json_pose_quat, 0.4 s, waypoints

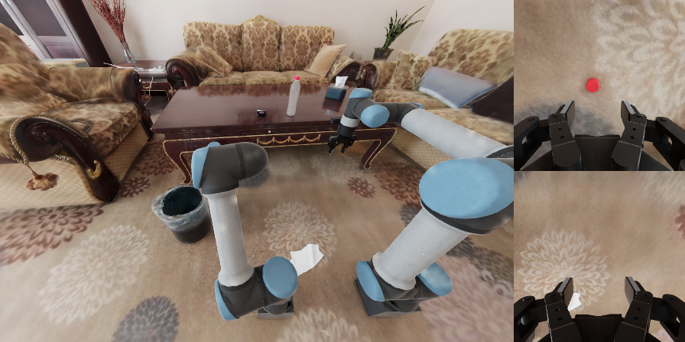R 540 -104 475, -1 0 -100, 17 -99 0, 60. L 640 548 171, 14 -4 -99, 17 98 -1, 54. Camera -164 341 970, 74 -2 -67, -1 -100 2
{"right": {"position": [0.540, -0.104, 0.475], "rotation": [0.001, -0.997, -0.084, 0.002], "gripper": 0.060}, "left": {"position": [0.640, 0.548, 0.171], "rotation": [0.072, 0.087, 0.994, -0.012], "gripper": 0.054}}

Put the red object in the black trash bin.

{"right": {"position": [0.541, -0.103, 0.475]}, "left": {"position": [0.667, 0.528, 0.115], "rotation": [0.085, 0.087, 0.993, -0.007], "gripper": 0.055}}
